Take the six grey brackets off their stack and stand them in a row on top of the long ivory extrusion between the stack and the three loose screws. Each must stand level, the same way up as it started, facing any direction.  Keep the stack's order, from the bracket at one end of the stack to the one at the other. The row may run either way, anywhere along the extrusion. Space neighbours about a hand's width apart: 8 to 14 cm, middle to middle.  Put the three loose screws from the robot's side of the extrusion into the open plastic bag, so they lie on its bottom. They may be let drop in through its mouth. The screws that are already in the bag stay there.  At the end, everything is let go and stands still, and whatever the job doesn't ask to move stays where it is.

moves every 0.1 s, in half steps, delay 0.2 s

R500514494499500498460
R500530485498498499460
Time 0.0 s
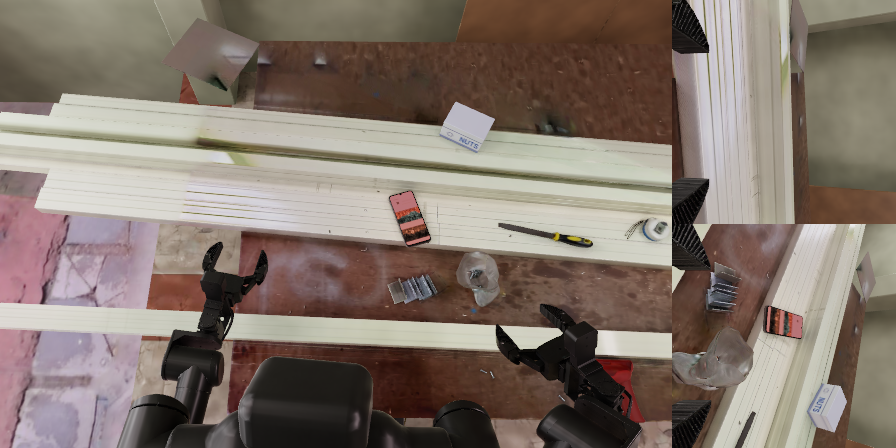C568 R599760303467557575592501540106e570739190 L441793357520526595598499480105e420753214

R497568466482484486460
R498594453469470471460e563434458
R494602448459460461460e595418468
R497604441451454455462
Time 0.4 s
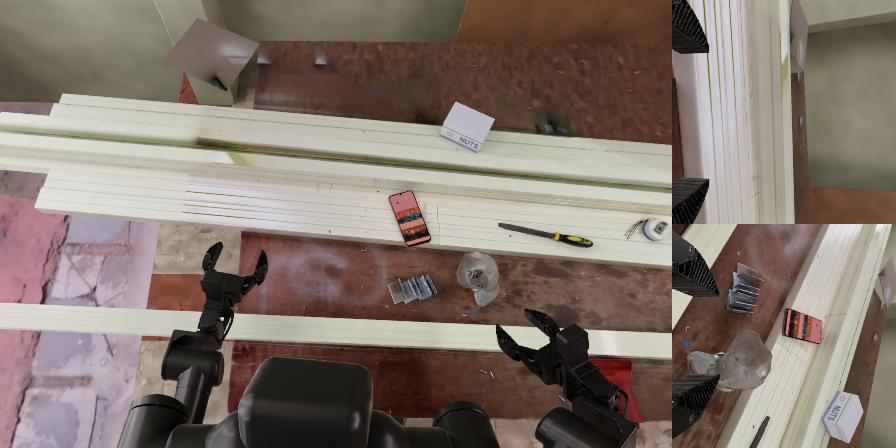C568 R599769300467565568588496547064e573735188 L441793357520526595598499480105e420753214

R492596448451452457476
R491594451451452457489
R492600446453454457500
R489604443454454459500
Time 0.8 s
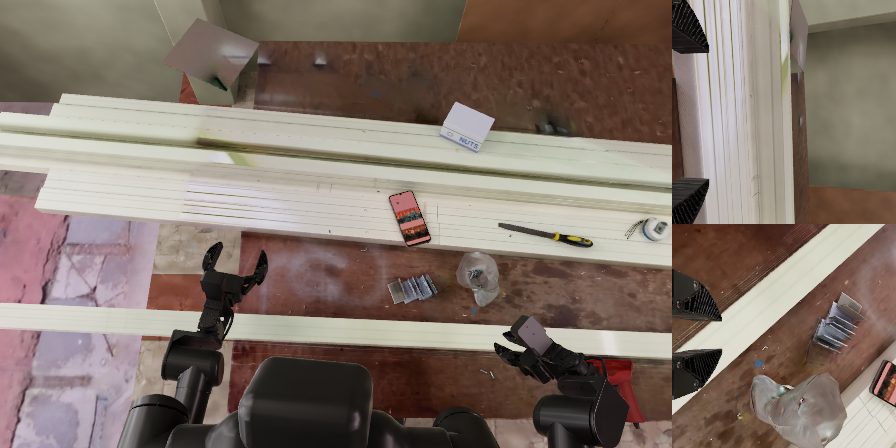C568 R600789289478592532566490574023e593721188 L441793357520526595598499480105e420753214

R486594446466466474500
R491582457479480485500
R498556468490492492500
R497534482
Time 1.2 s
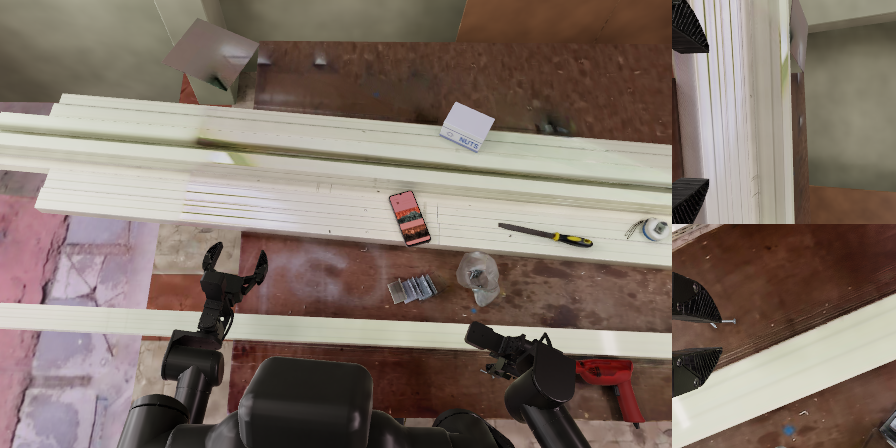C568 R599808280498600503542498591022e608712201 L441793357520526595598499480105e420753214

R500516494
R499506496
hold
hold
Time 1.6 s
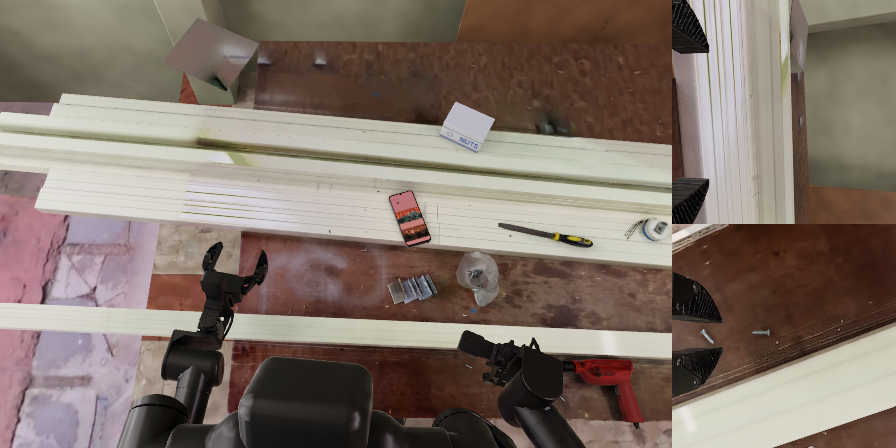C568 R599815276500600500540500592022e609713203 L441793357520526595598499480105e420753214

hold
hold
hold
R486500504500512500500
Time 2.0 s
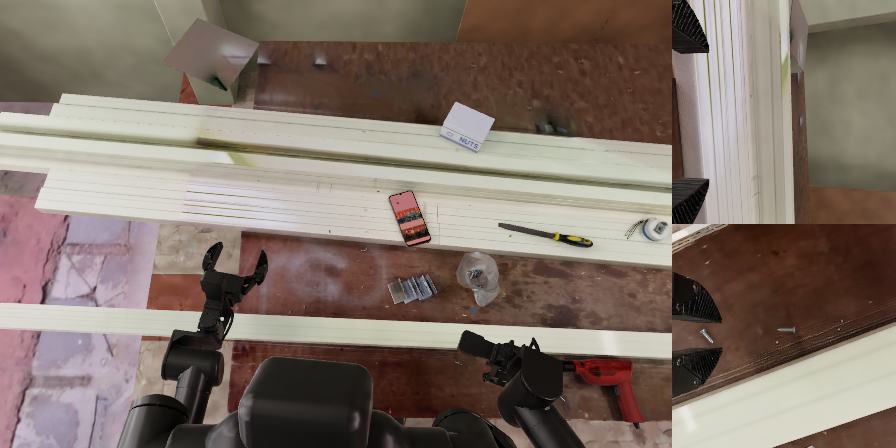C568 R599815276500600500540500592022e609713203 L441793357520526595598499480105e420753214

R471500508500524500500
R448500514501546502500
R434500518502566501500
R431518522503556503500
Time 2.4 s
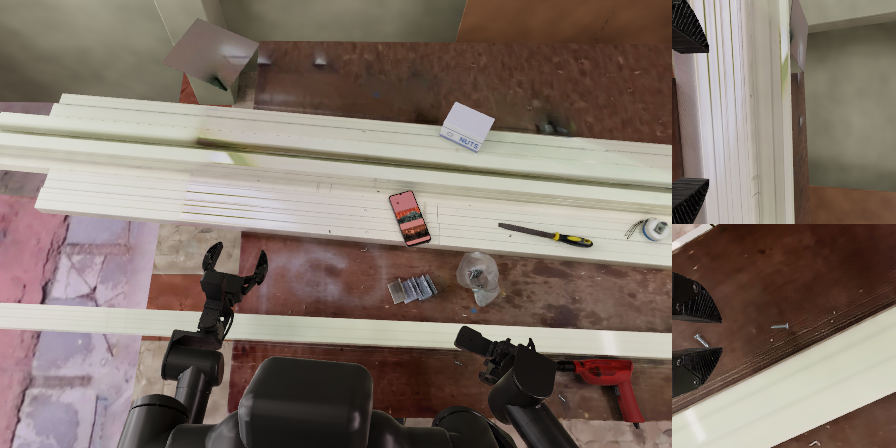C568 R596815276501600499554500584022e607718204 L441793357520526595598499480105e420753214

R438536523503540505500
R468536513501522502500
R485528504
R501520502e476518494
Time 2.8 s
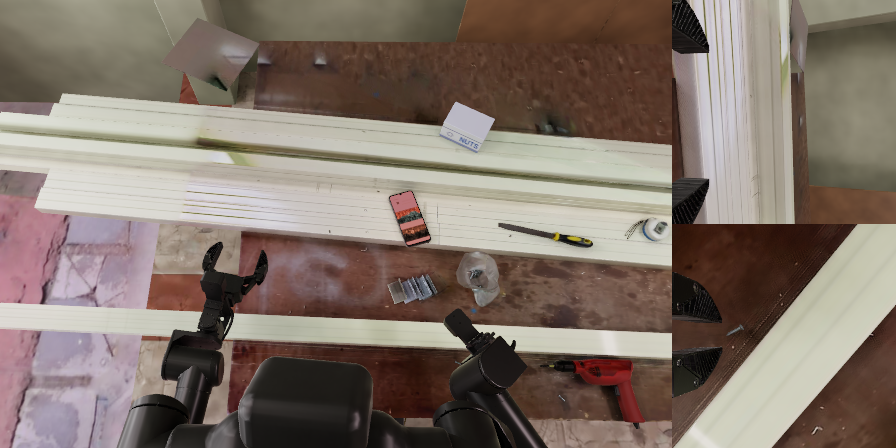C568 R585820279500600500580500560022e598733210 L441793357520526595598499480105e420753214

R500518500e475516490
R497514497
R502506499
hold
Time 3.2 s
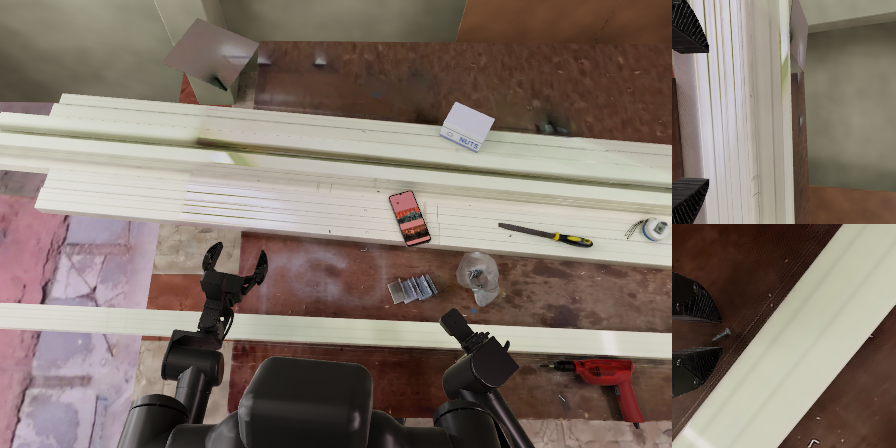C568 R584823280500600500581500559022e593737210 L441793357520526595598499480105e420753214

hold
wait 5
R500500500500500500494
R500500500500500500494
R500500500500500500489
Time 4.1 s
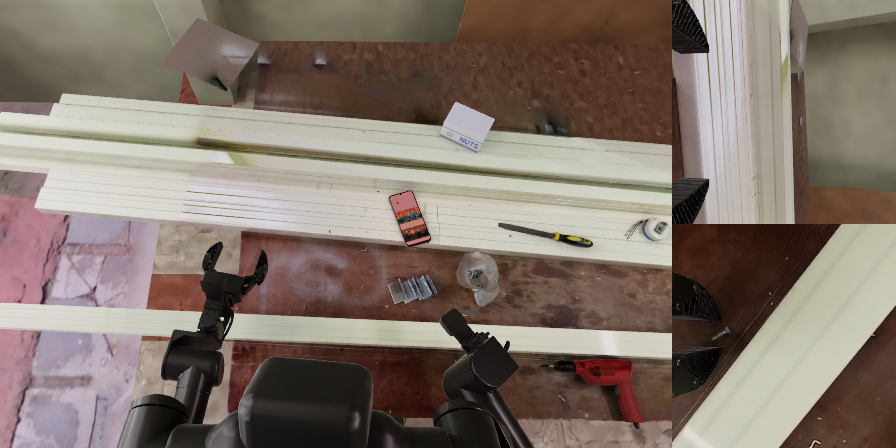C568 R584824280500600500581500559022e593737209 L441793357520526595598499480105e420753214

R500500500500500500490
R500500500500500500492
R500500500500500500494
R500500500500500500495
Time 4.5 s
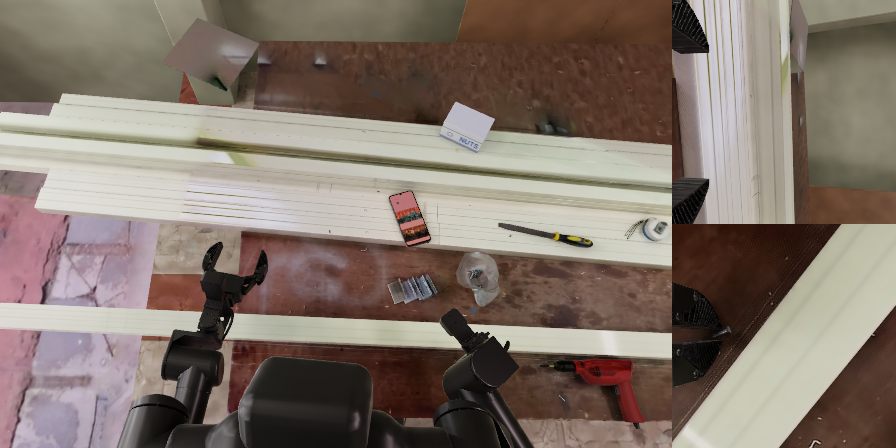C568 R584824280500600500581500559008e593737209 L441793357520526595598499480105e420753214

hold
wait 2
R500490500500500500504
R500478500
R502444506e518486504
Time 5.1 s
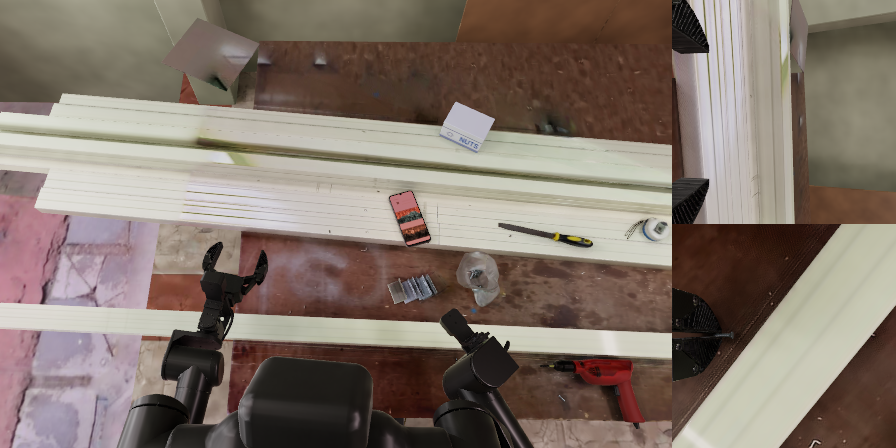C568 R584824280500600500581500559002e593737210 L441793357520526595598499480105e420753214

R502418508e535476514
R506412544502490499500
R514410583502482499500
R523416610504464499500
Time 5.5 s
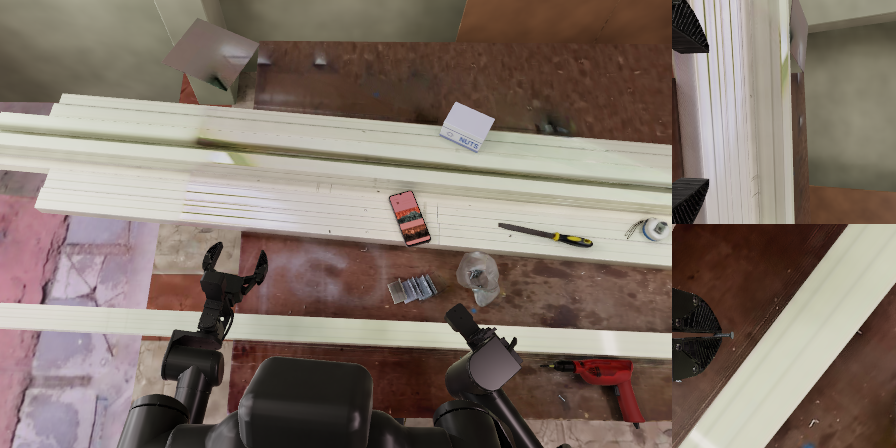C568 R585812281499600499581501559002e598733213 L441793357520526595598499480105e420753214

R525430618503450497500
R528440621501442498500
R532448626503438497500
R533464626503444497500
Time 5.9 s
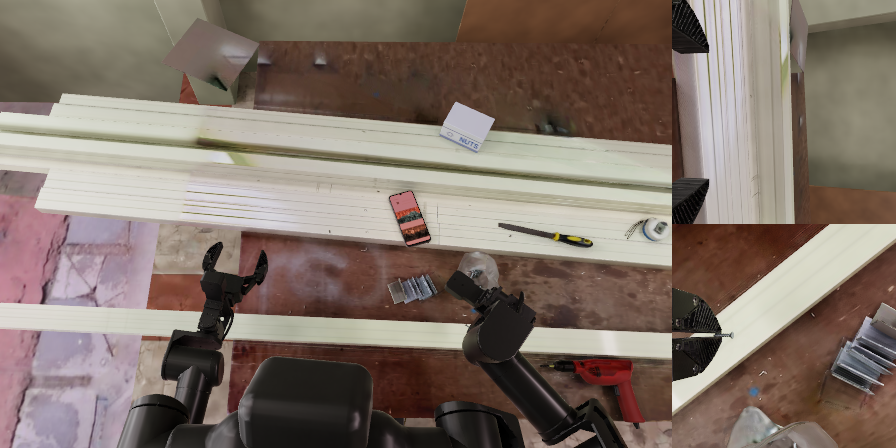C568 R587798299499600499564502577002e608726228 L441793357520526595598499480105e420753214

R533478624501448498500e512466584
R525492603501464498500e504474576
R527496586503478497500
R512504555500488500500
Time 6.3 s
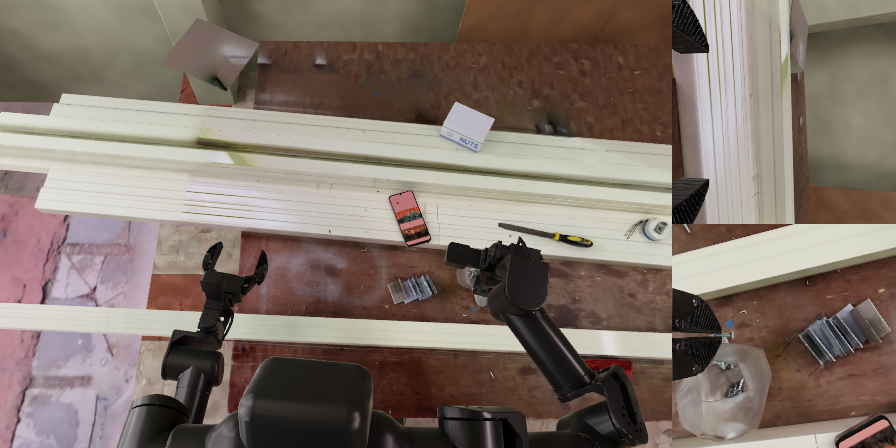C568 R591792324498600499525501597002e612721244 L441793357520526595598499480105e420753214

R507504533
R502502514
Re503492505
hold
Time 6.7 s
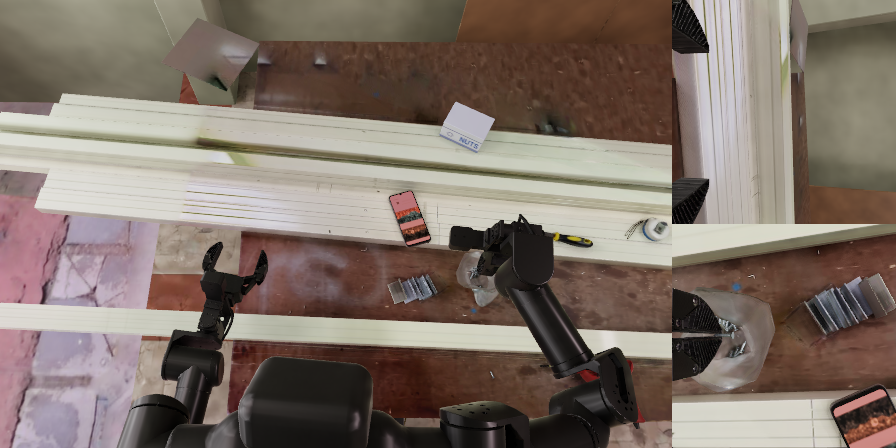C568 R595791337500600500515500599002e610720253 L441793357520526595598499480105e420753214

R506498498
hold
R502500499500500500504
hold
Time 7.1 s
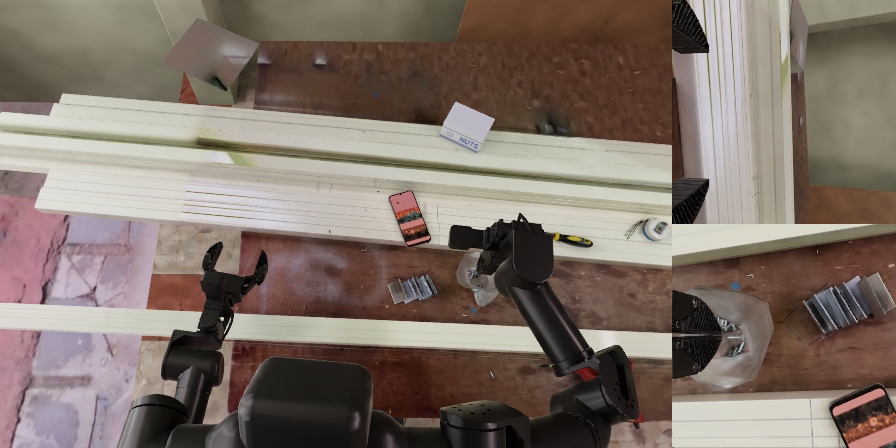C568 R595792337499600500515500599000e610720254 L441793357520526595598499480105e420753214

hold
hold
hold
hold
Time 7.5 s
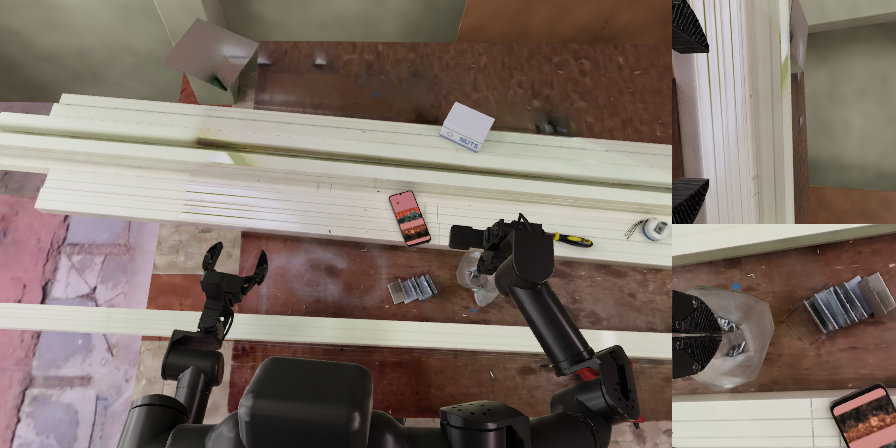C568 R595792337499600500515500599000e610719253 L441793357520526595598499480105e420753214

R504498482500500500521
R505494465500502500521
R511494425499522498517
R514496391499540498506
R514516368498558501500
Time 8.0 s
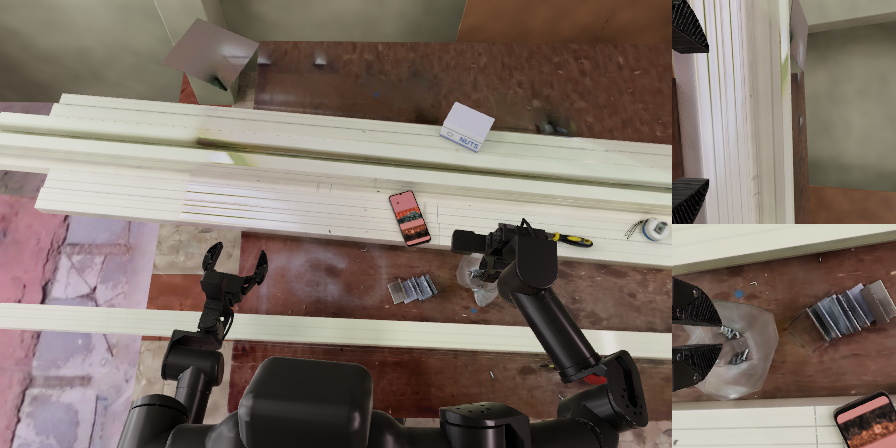C568 R596791332499600501519500598017e613717249 L441793357520526595598499480105e420753214

R517530361498572501500
R513552362496578501500
R509566371497580503500
R506576376499574502500
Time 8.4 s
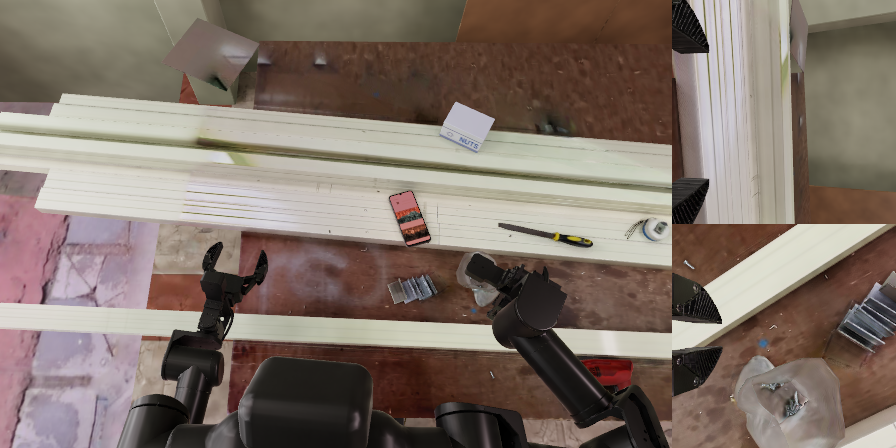C568 R600794307501600501561498579020e614716232 L441793357520526595598499480105e420753214

R509578380499568502500
R504572400499546502500
R501570417497526505500
R504546451499510502500
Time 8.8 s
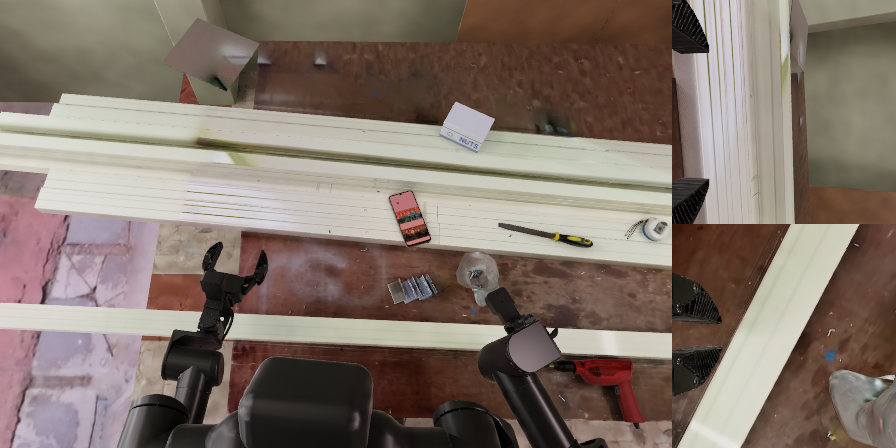C568 R604806287502600502590498543020e603729215 L441793357520526595598499480105e420753214

R504532468e455522471
R503516487e470518487
R495510491
hold
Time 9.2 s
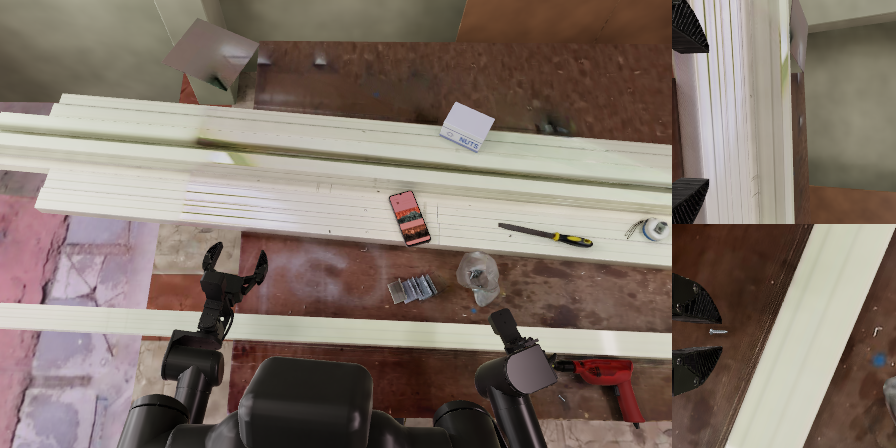C568 R604816276501600501594499534020e591736204 L441793357520526595598499480105e420753214

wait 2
R499508498
R499516498
R498522501
R499526502
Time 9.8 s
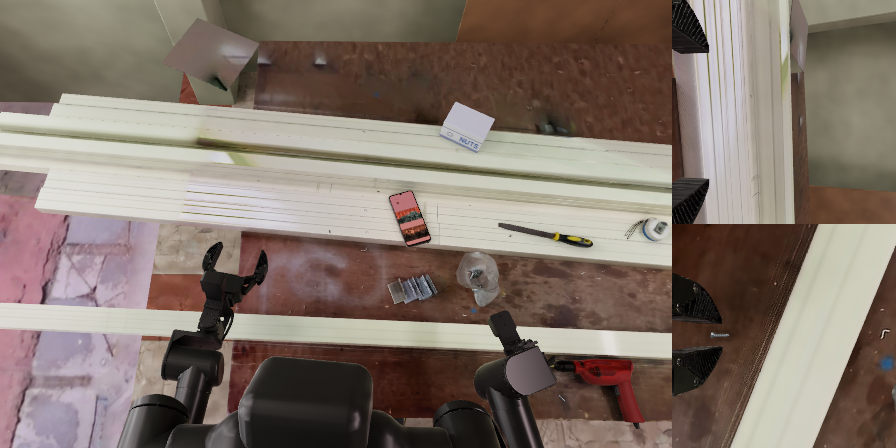C568 R604819274500600500594500533020e589737204 L441793357520526595598499480105e420753214

R496522501e471520501
R496518499e471520499
R496512501
R501506502
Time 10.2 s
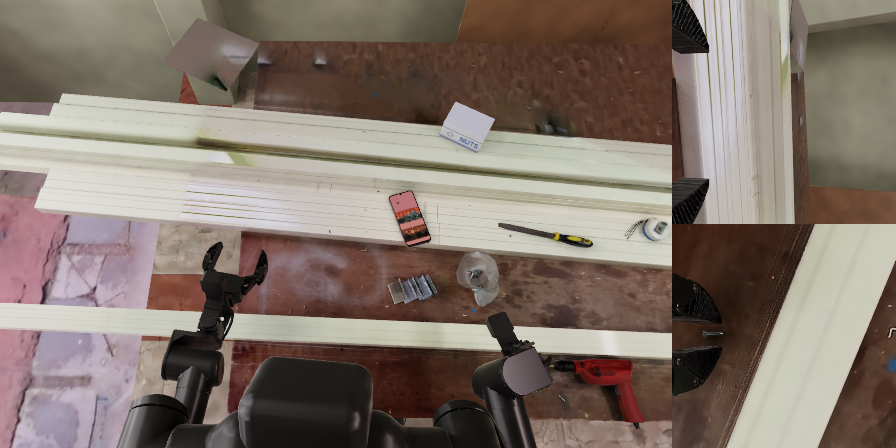C568 R604823274500600500594500533020e586739204 L441793357520526595598499480105e420753214

hold
hold
hold
hold
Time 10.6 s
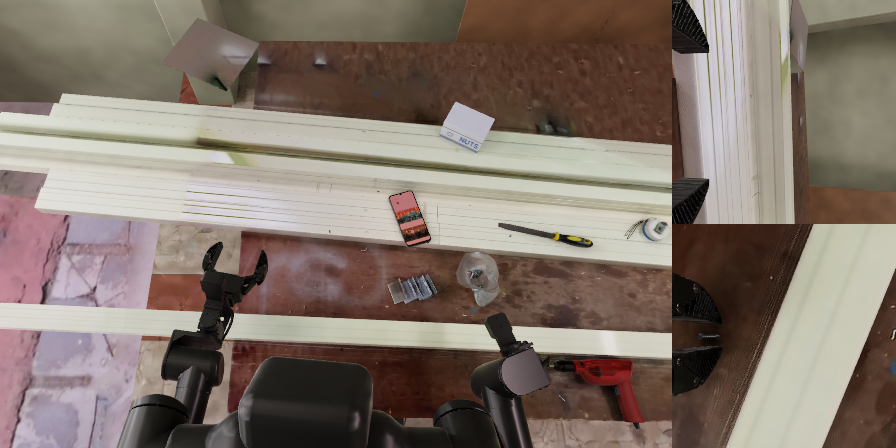C568 R604824274500600500594500533020e584741204 L441793357520526595598499480105e420753214

R500502500500500500494
R500502500500500500494
R500502500500500500489
R500500500500500500491
R500500500500500500493
R500500500500500500495
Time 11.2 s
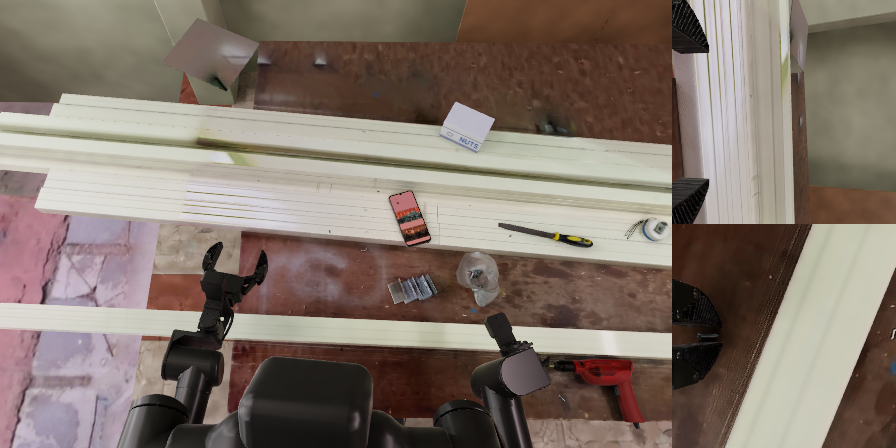C568 R604824275500600500594500533011e584741204 L441793357520526595598499480105e420753214

R500500500500500500495
hold
hold
hold
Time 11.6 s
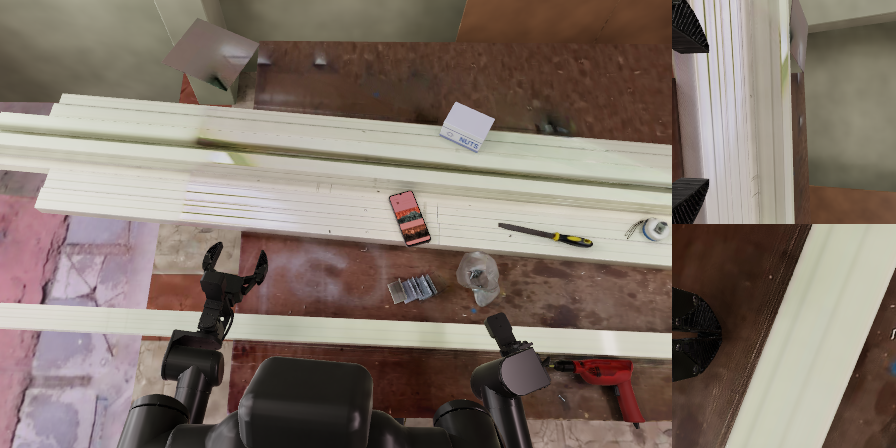C568 R604824275500600500594500533003e584741204 L441793357520526595598499480105e420753214

R501488502500500500504
R499476504
R499442521e524492514
R495418535e548482533
R489412575502486499500
R487412601501472498500
